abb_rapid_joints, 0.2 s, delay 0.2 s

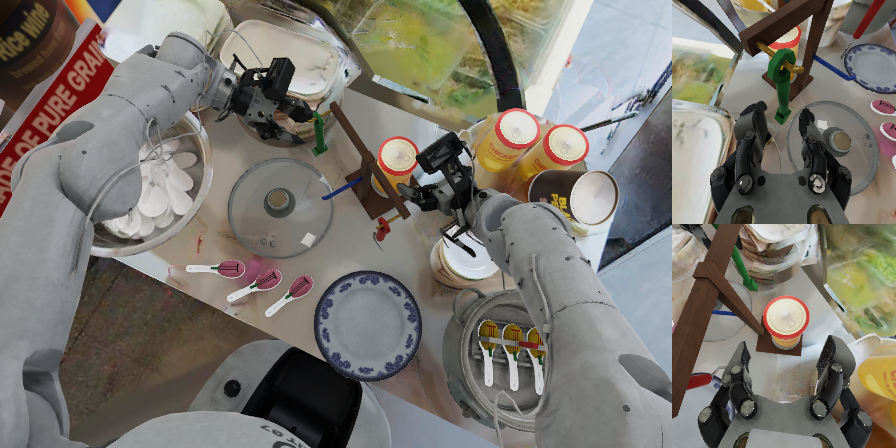R joints -158 91 104 -61 32 -31 -22, 582 27 165, 33 78 -53, 92 -40 -1, 97. L joints 4 -62 62 -23 35 -57 73, 555 267 151, 22 -86 -45, -97 -25 0, 41. Camera 240 13 891, 23 13 -96, 49 -87 0
T_ROB_R: MoveAbsJ [-158.2,90.7,104.4,-61.4,31.9,-31.1,-21.7], vmax, fine, tool0;
T_ROB_R: g_MoveTo 97.1;
T_ROB_L: MoveAbsJ [3.8,-61.6,62.4,-23.0,35.2,-57.1,72.9], vmax, fine, tool0;
T_ROB_L: g_MoveTo 41.5;

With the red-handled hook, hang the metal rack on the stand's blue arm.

T_ROB_R: MoveAbsJ [-162.9,85.5,101.7,-55.5,8.1,-43.2,-43.0], vmax, fine, tool0;
T_ROB_R: g_MoveTo 97.3;
T_ROB_L: g_MoveTo 41.8;
